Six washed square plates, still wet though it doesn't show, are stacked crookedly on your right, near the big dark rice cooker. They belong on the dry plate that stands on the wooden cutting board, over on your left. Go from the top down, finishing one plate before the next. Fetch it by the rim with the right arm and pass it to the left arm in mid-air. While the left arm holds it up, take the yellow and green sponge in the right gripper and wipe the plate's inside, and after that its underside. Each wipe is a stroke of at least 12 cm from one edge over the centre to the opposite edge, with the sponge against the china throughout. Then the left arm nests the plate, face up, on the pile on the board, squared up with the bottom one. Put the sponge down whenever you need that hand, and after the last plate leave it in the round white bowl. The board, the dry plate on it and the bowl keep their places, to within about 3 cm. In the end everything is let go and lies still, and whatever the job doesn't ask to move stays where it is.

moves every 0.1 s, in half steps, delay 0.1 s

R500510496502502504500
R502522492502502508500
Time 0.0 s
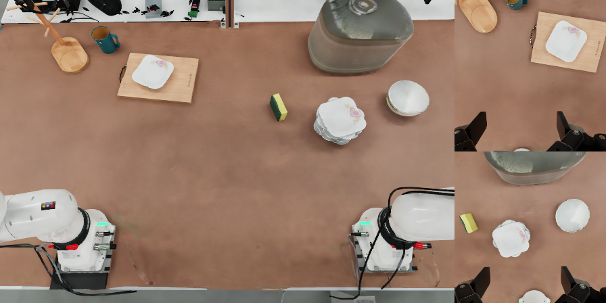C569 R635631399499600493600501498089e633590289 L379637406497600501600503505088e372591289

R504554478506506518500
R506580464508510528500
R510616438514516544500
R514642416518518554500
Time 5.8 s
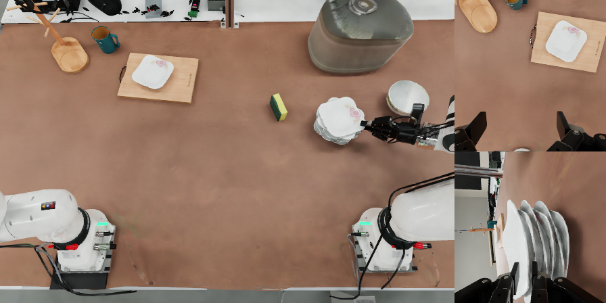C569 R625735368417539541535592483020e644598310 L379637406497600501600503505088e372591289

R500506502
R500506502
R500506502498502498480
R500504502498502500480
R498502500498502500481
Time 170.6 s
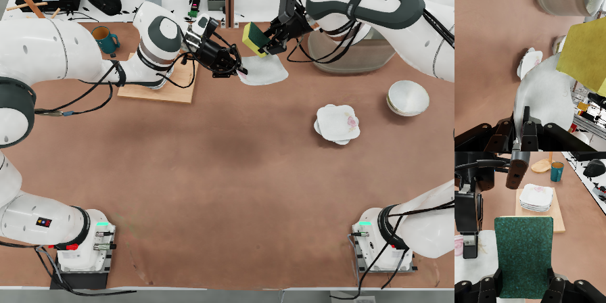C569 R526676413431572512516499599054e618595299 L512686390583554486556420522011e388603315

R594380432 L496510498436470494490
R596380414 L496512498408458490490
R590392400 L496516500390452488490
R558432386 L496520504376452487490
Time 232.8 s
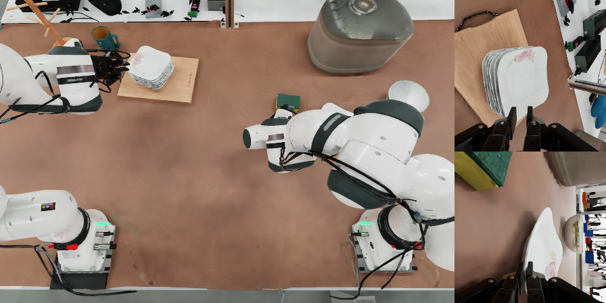C569 R591753375584541534541409508009e570624296 L403710417542568560535427558018e373592295

R498496494
R498496496
R500496496
R500492498
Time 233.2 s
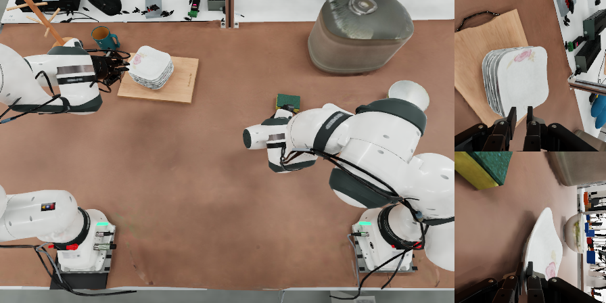C569 R590753374584543534542410508009e571623296 L403710417542568560535427558018e373592295

R500486500
R498466500
R496448500500498500491
R480416498500490498491 L508496498500508500514
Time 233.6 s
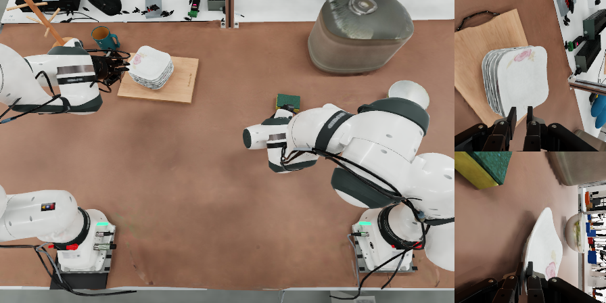C569 R590751374583544534544410508009e572621296 L403710417542568560535427558018e373592295

R466388496500484496491 L514492496500514500514
R436364490500470496491 L538478492500532498514
R414352482498458494491 L556464488500548494500
R392344476498448494491 L582444482500570492500
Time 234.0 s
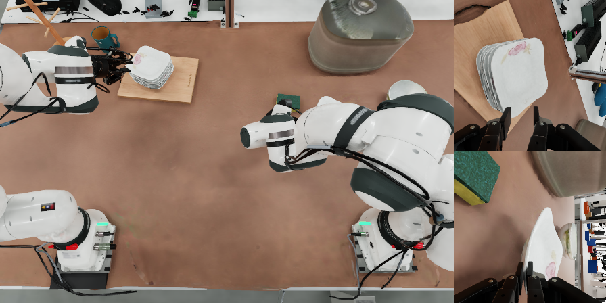C569 R581736375578544544544411512009e580612291 L409709417551568552545427551032e373592295

R384344471496442492491 L596426480502586490500
R380344473496440492491 L606414480502596490500
R380346475498438492491 L610410482502602490500
R374356479498436492491 L614416488502606490500
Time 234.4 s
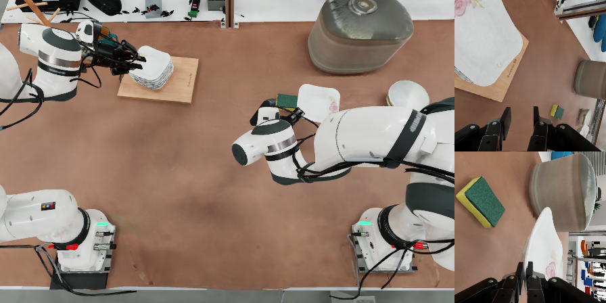C569 R561715371560544567538411525009e593600284 L425697411573565520561424522032e371593298

R370364479498434492491 L618424499502608488500
R358384477498430490491 L620430507502610488500
R348400477500426492491 L628434511502610486500
R334424475500420492491 L630444505502600486500
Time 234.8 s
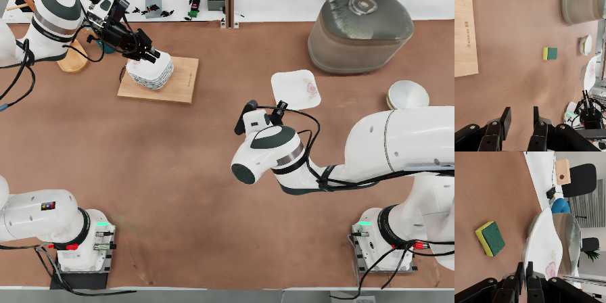C569 R538697368532544584527411536009e606594281 L442685406574563475562423485032e371600312

R326438475500418490491 L628450501502590486500
R324448475500418490491 L616464487502568488500
R322450477502418490491 L606472474502550488500
R342454483504428490491 L584480466502528490500
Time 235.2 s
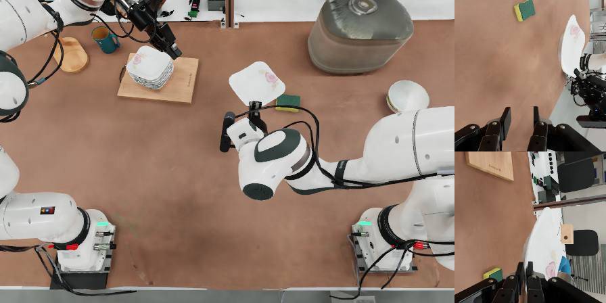C569 R511690363492545589508411545009e612592280 L461681402560560448548420463032e375611328

R360454493506440492491 L566484460502514494500
R394458504506458492491 L540484468502506496500
R416462512506470492491 L524484476
R442472516508482492491 L512486486
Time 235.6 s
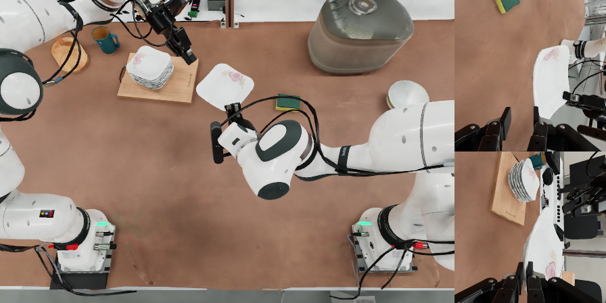C569 R496686359469545583495412546009e613592281 L470681397558559443544419461032e378614331

R458478518508490494491 L506486492
R468484520508496494491 L504486494
R472484520508498494491 L504484496
R472484522508498494492 L504484496
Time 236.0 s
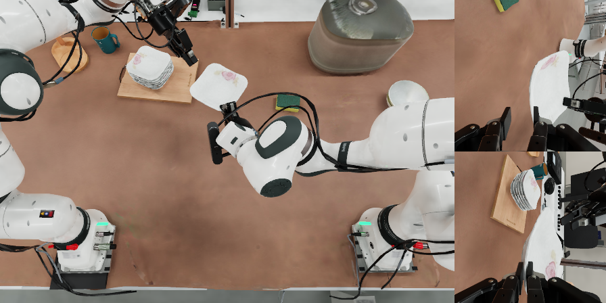C569 R494685359466545582493411546009e613592281 L470681396557559443544419461032e378614331

R472484522508498494491 L504482496
R474488520506500496491 L502484494
R480496518 L498486494
R486502512 L496490496
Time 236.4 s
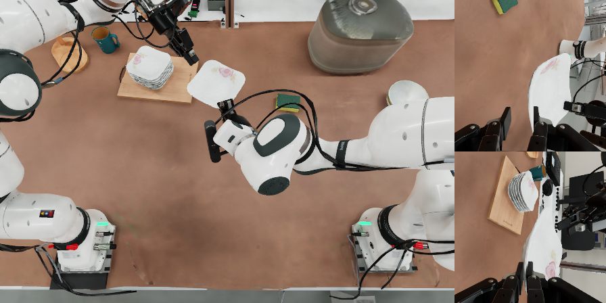C569 R492682360466544583491410543009e612592281 L471680396558560444544420460032e378613330

R494506508 L496496498
R500504504
R504500502
R506496500 L506500502
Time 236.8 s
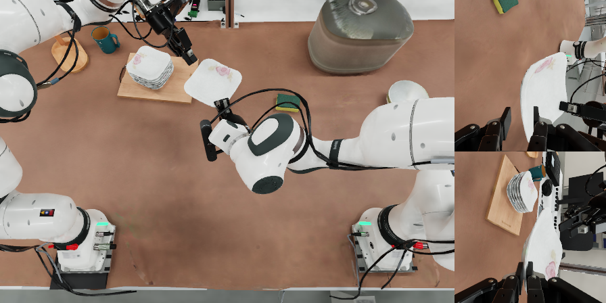C569 R490684362466543584490410543009e609593281 L470679396558560445544420460032e377612329

R506496498 L506498502
R506496496 L506496502
R506498496 L506498504
R506498494 L504498504
R506498494 L504498504
R506498494 L504498504
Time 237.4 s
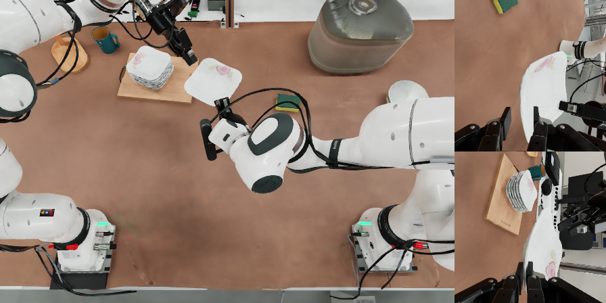C569 R490683362467543584490410542009e609593282 L470679395558560445544420460032e377612329

R506498494 L502500504
R506498494 L502500504
R506498494
R506498496
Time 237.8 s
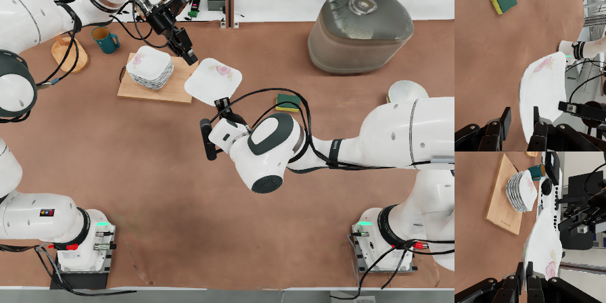C569 R490683362467543584491410543009e609593281 L470679395559559445544419460032e377612329

R506500496
R506502498
R506504498
R504502498
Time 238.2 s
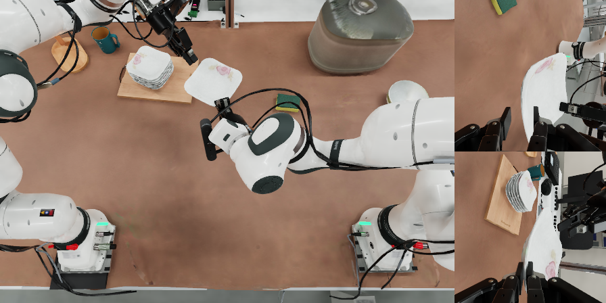C569 R491683361467543584491410543009e610593281 L470679396559559445544419460032e377612329

R504502500
hold
hold
hold
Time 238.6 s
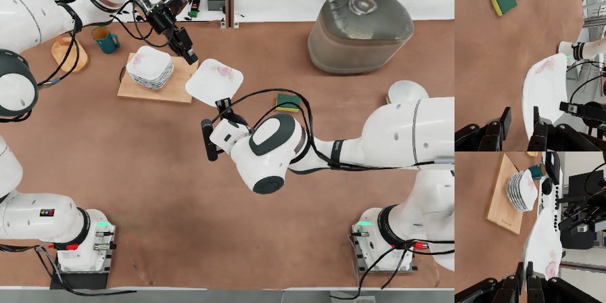C569 R491683361467544584491410543009e610593281 L470679396559559445544419460032e377613330

hold
L504506490500500498500
L508512484502498496500
L520528470502494494500
L530546458504492492500
L534550450504492494500
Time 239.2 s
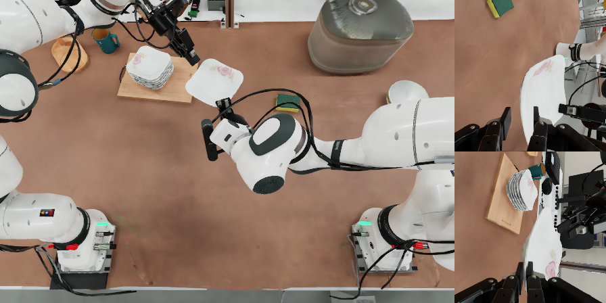C569 R491683361467544584491410543009e610593281 L473681395562557445541418461032e378613330

L532548444504494498500
L518532454506496502500
L508518464506496504500
L496506476506496504500
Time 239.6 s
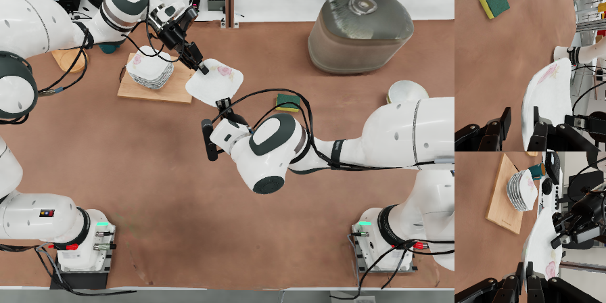C569 R491683361467544584491410543009e610593281 L480688390564555446539416461032e379611328

L490500482506496504500
L488500486504496504500
L488500486504496504500
L490502488504496504467
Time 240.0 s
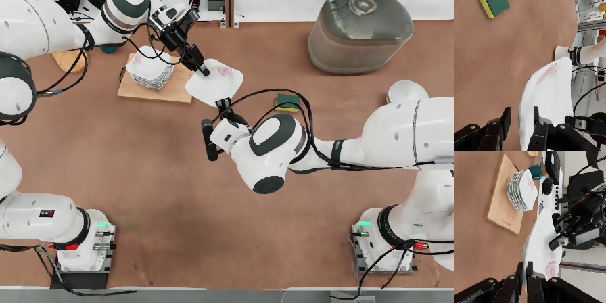C569 R491683361467544584491410543009e610593281 L480688389564555447539417461032e379610327

L490502488504496504467
L488500486502498502468
L490500488502498502483
L490504492500500502489
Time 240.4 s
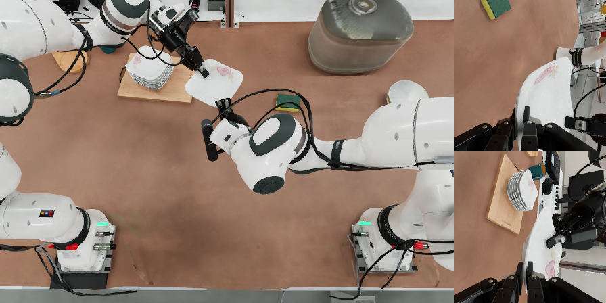C569 R491683361467544584491410543009e610593281 L479687388565557449541418460010e379609325

L492506494500500502489
R500500504 L496506496500502500489
R502500506 L496506498
R502500506 L498506498
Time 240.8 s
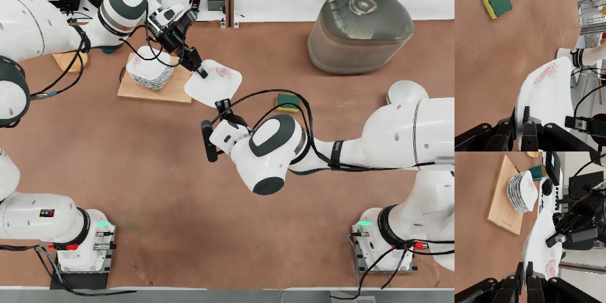C569 R491683361466544583491410543009e610593281 L479687388565557449541418460010e378608324

R502500506 L498504498
R500500506 L498504498
R500500506500500500521 L498504498
R500500504500500500521 L500504498
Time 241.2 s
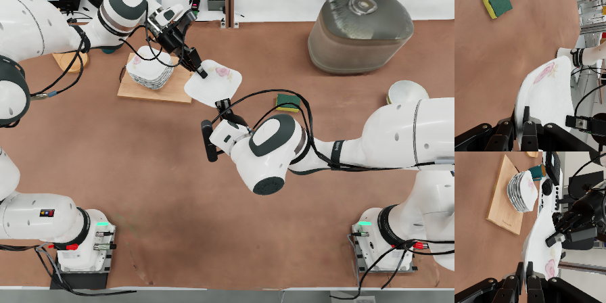C569 R491683361467544583491410543009e610593281 L479688388565557449541418460010e378608324

R500500504500500500521
R498500500500500500511
R494502494 L504492508
R494502494 L504492508
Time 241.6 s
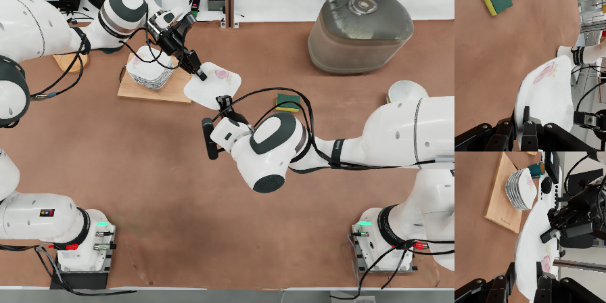C569 R492683362467543584491410543030e610593281 L478689387564557449541418460010e378608324

R494502494 L504492508
R494502494 L504492508
R494502494 L504492506
R494504494 L502496504
R496504496
R502500492
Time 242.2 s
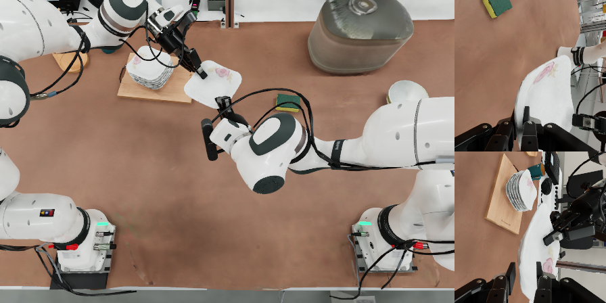C569 R491683361467543584491410543030e610593281 L478688387564557449540418459010e378608324

R506496488
R520494478498502500500 L498500506500494500490
R536492468494502500500 L494500510502488498490
R570504466482506498540 L486498522508472494490
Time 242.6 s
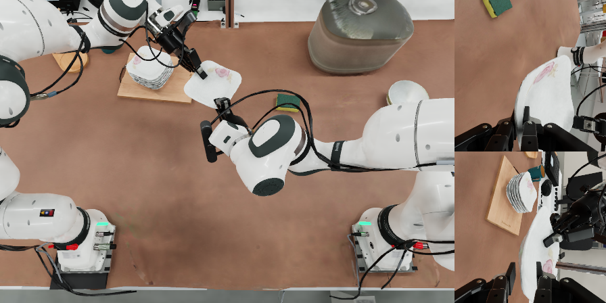C569 R490682359466543584491410543030e612592281 L478688388564557449541418459010e378607323

R604518466472512496540 L480496530516456490490
R634544497458516492540 L472492530520446486490
R648566525448518492540 L460490520524442488490
R644582565442518494533 L458492508522450492490
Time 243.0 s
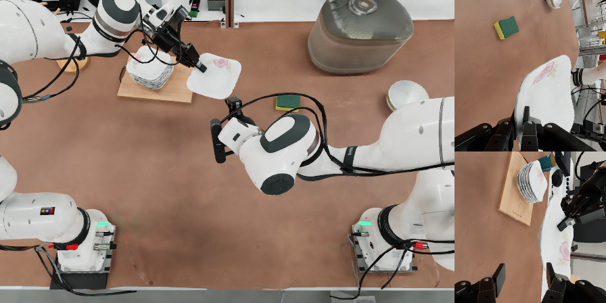C569 R504686359474557578491418557067e619591282 L477688396577555468543417464010e376604319

R634592595440520494521 L460496498520460496490
R613594616440520496509 L468498492514474500490
R593596630442520496500 L476498492510482500490
R581598624446520496500 L482498494508488498490
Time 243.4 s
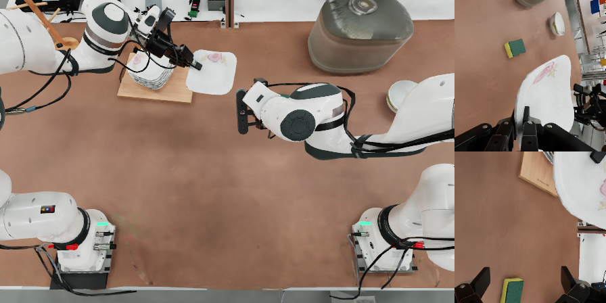C569 R522697373483578561494438578089e623590285 L474687396581555481547419465010e376599310

R550578592466514496500 L486496498506490498490
R546576592468514494500 L488496500506492498490
R526558562478512496500 L488496500506492498490
R558566566468514494500 L490496498506492498490
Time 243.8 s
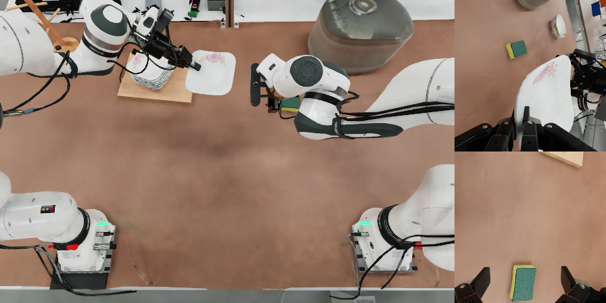C569 R534707387489590543499457590089e616592290 L473688396582555483547419465010e376598309

R594578570460518492500 L492496494504494500490
R626592569450520490500 L494496494
R642598567448522490500 L498496496
R624604557454520492500
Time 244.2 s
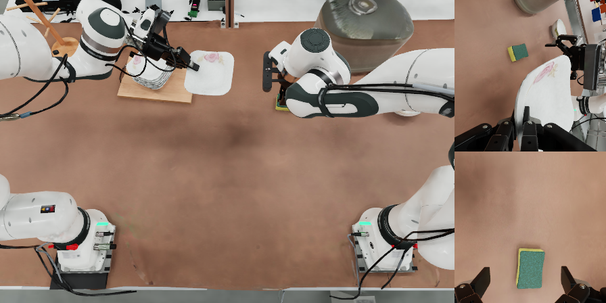C569 R553719397496598519506481598089e609596297 L472687395582556487549420464010e376596306

R600610546460518492500 L502500504
R560606532472514494500 L502502506
R532602520480510496500 L502502506
R506580512488506498500 L502502506
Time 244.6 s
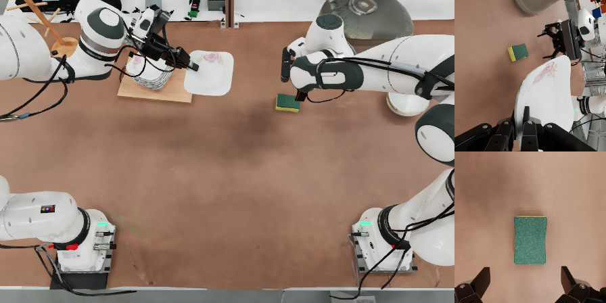C569 R568733402500600503513497599089e604601306 L472687395582556487549420464010e376596305

R496560506492504498500 L502502506
R492534506 L504502504
R492516508 L504502504
R496508508 L504502504
